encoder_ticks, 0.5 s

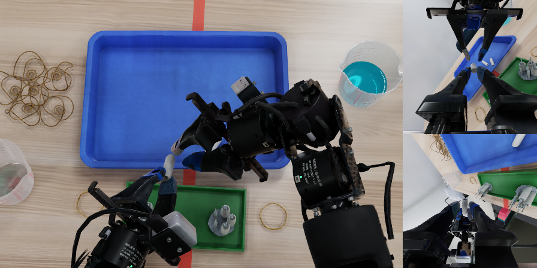R joints 26 13 -22 70 75 -32 -82, 275 3 149, -11 76 -63, -40 -62 -68, 19. L joints 13 -29 52 100 33 29 18, 242 22 154, 90 -34 -27, -43 -61 -67, 13. Camera 53 -39 900, 32 2 -95, 7 -100 0
2342,2201,1801,2840,2905,1688,1111,19,2190,1718,2643,3180,2418,2379,2251,13

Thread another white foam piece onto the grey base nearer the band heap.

2348,2262,1771,2935,2870,1810,1102,20,2201,1671,2593,3392,2305,2125,2490,7
